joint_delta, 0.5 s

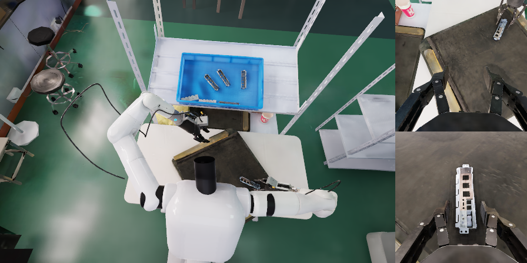R joints 55 -16 -95 32 5 -88 -59, 206 -329 62, 29 72 -63, 92 -39 -3, 52. L joints -129 55 73 -71 59 86 -44, 396 -7 327, 1 -66 -75, -100 -3 2, 60. Camera -169 45 1423, 48 1 -88, 6 -100 2

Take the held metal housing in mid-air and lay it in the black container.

R525560501541481484520508 L500500500500500500500501
